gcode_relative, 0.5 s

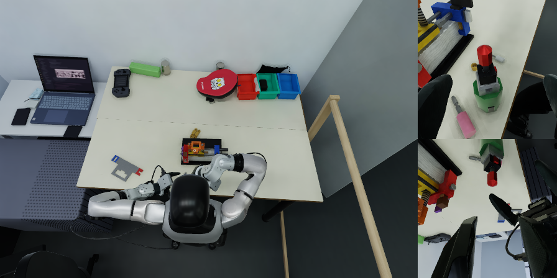R 173 16 198, 23 45 -86, -90 44 -1, 37. L 166 71 114, 39 -85 -36, -92 -40 -5, 81. Camera -155 -40 1126, 48 0 -88, 3 -100 2

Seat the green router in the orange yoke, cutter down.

T1 G91 G1 X-8.2 Y-1.3 Z17.5 A1.2 B0.3 C0.0 S36.8
T2 G91 G1 X10.0 Y-0.2 Z-11.1 A9.0 B2.4 C-12.1 S81.5
